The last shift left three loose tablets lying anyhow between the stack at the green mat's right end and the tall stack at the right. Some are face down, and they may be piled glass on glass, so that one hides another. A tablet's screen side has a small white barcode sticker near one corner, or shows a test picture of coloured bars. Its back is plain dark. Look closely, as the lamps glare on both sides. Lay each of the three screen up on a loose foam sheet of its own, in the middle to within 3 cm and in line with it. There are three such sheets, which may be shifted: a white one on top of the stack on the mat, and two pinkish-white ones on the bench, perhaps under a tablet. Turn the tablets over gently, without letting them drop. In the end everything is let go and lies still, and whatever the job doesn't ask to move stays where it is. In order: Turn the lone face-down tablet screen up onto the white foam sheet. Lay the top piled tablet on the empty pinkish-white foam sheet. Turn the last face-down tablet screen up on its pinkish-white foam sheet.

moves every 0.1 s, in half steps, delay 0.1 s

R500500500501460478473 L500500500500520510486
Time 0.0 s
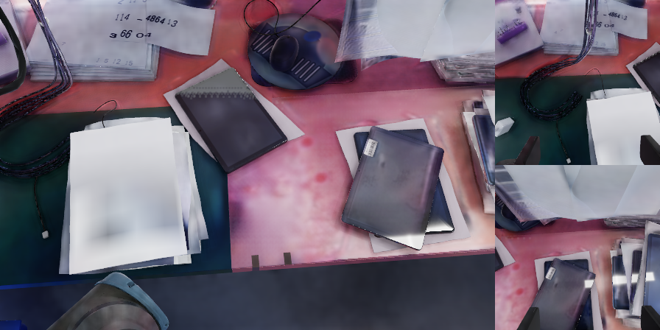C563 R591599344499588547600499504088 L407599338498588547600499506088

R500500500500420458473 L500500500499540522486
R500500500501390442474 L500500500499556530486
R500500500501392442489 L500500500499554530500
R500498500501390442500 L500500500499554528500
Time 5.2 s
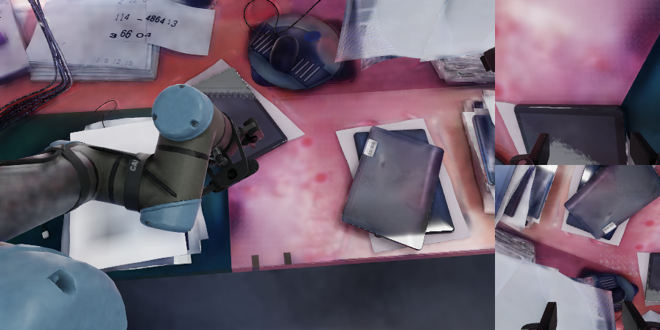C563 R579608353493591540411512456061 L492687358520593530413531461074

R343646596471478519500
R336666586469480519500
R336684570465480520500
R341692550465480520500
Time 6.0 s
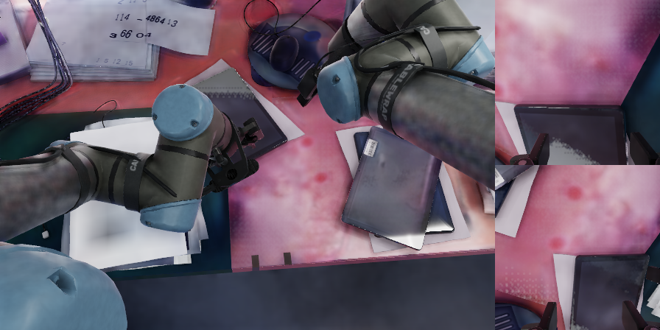C563 R526668375466594498426472439061 L492687358520593530413531461074

R439608487481492511500
R463568488490494508500
R484532493494498502500
R494508498
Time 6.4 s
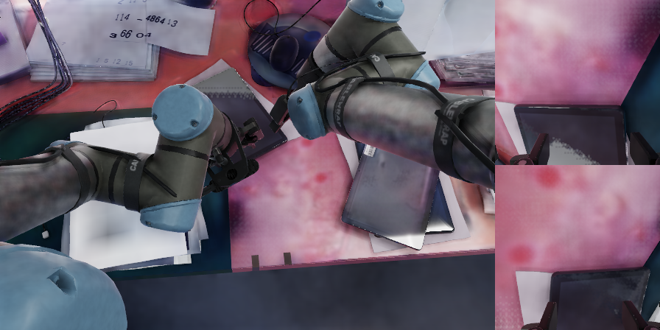C563 R515686374460591487430461440061 L492687358520593530413531461074

hold
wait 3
R500508500 L504506504498500498500
R500514502496500498500 L508514508496500496500
R498518502494500496500 L509518512494500496500
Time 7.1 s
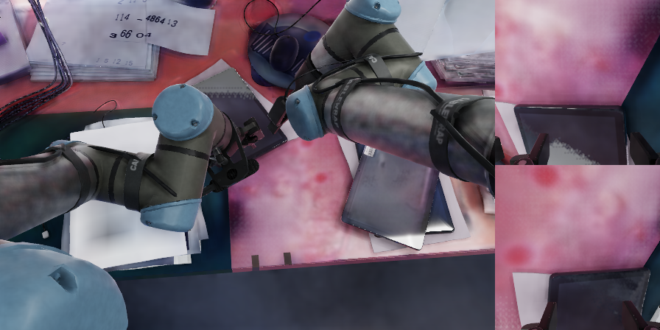C563 R515687373461591486430461440061 L492688359520593529414531461074

R498516502492500496500 L507516512
R498514500494500496500 L506512510496500498500
R500512502 L506512508
R500512500496500498500 L506510508496500496500
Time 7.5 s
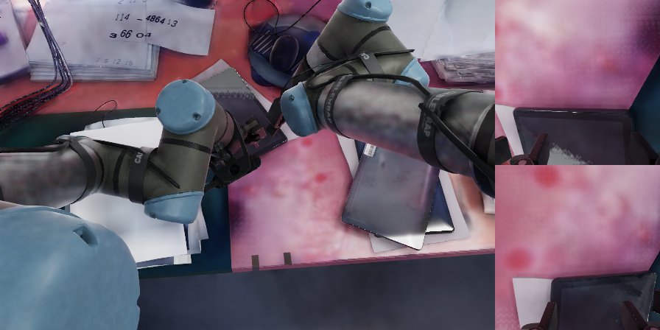C563 R514690374463591483429460442061 L494691361522594527414532460074

R500510502 L506510508
R498510502496500498500 L506508506496500498500
R498508502 L504508504
R500510500 L502508502
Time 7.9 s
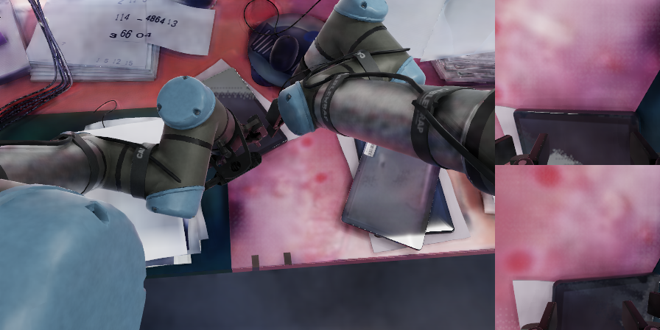C563 R514691374464591481429460442061 L494693362523594525415532459074

R500510498 L500508500
R500510498 L500508500
R500508500 L500508500
R500508500 L500508500
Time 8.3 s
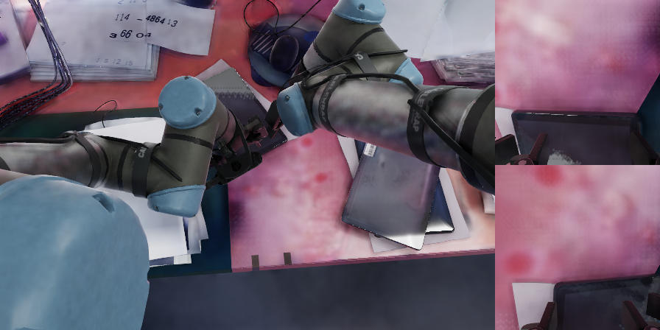C563 R514693374464591481429460443061 L495694362523594525415532459074

R500508500 L500506500
R500506500 L500506498
R502506498 L500506498
R502506498 L500506498
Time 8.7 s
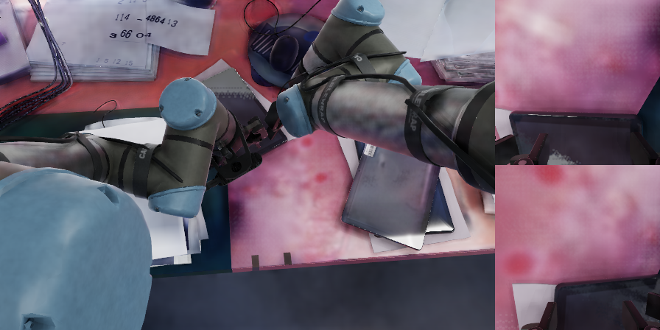C563 R514694374464591481429460443061 L495695362523594525415532459074

R502508500 L502506500
R500508500 L502506500
R500508500 L500506500
R500506500 L500506500
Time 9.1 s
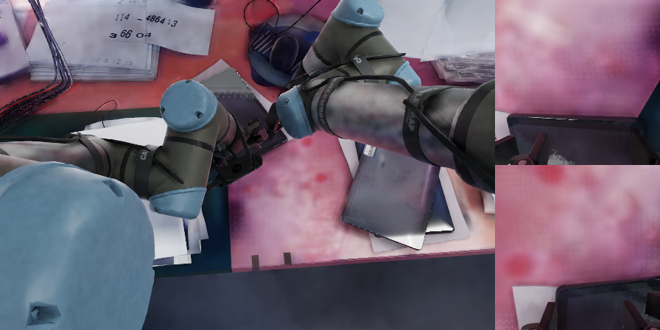C563 R514695374464591481429460443061 L495696362523594525414532459074

R500508500 L500506500
R500506500 L500506498
R502504498
hold
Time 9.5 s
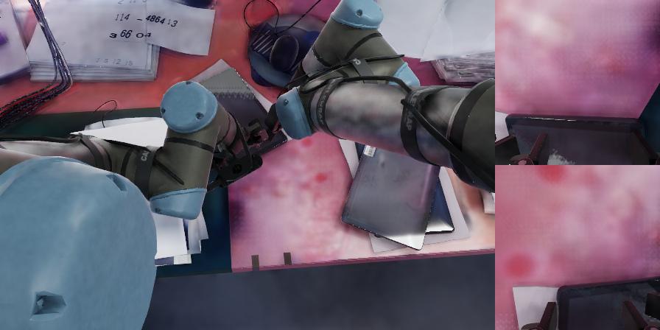C563 R514696374464591481429460443061 L495697362523594525415532459074

hold
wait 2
L500502500
L500504500
L500506500
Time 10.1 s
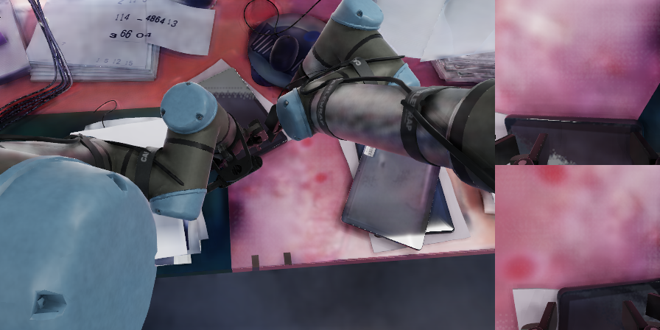C563 R514696374464591480429460443061 L495697362523594525415532459074

L500504500
L500504500
hold
L500504500
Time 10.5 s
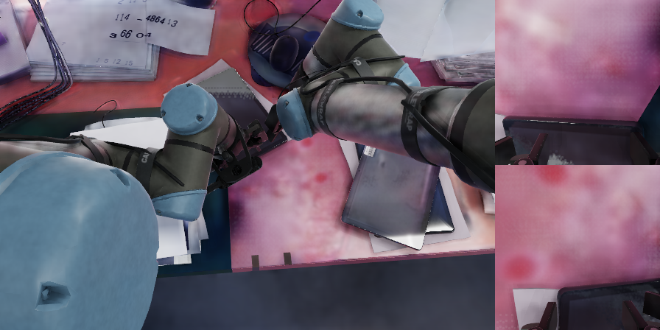C563 R514696374464591481429460443061 L495698362523594525415532459074

L500504500
L500506500
L500500500
hold
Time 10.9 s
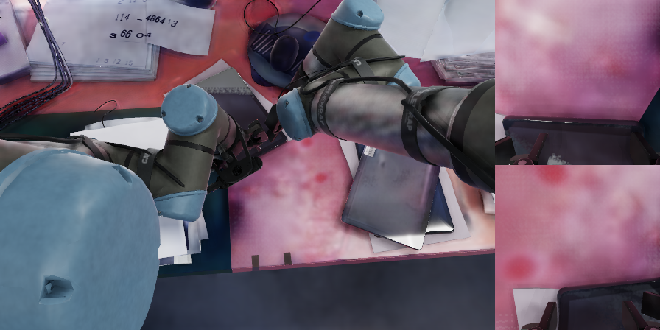C563 R514696374464591481429460443061 L495698362523594525415532459074

hold
L500496500
L500494500
L500494500
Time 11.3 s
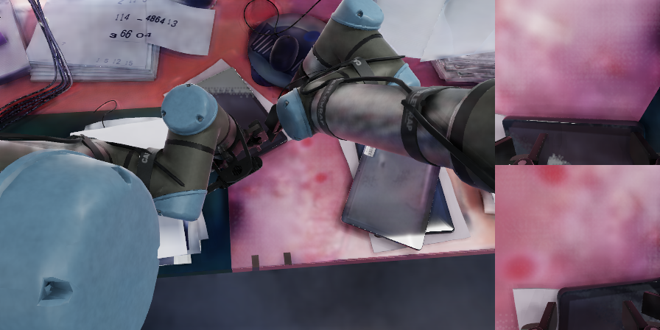C563 R514696374464591481429460443061 L495698362523594525415532459074

L500494502
R496500500 L498494502
R494500498 L496492500
R492500498 L494494500
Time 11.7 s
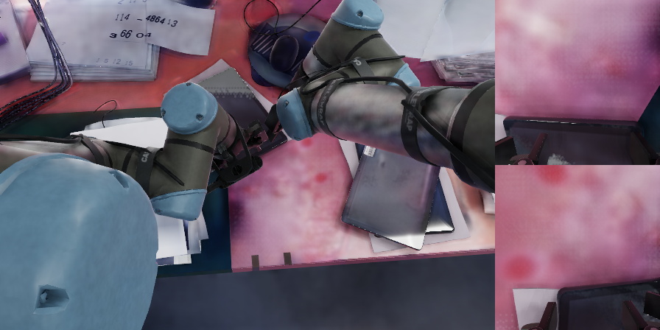C563 R514696374464591481429460443061 L495697362523594524415532459074

R492500496 L492496498
R492500496 L492496498
R494500496 L492496496
R494500498 L494496496
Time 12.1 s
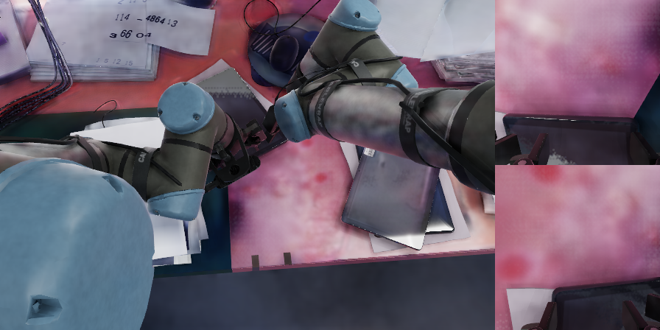C563 R513696373464591481429460443061 L494696362523594525415532459074

R496498498 L496498498
R496498498 L496498500
R496500498 L496498498
R494500496 L494498498
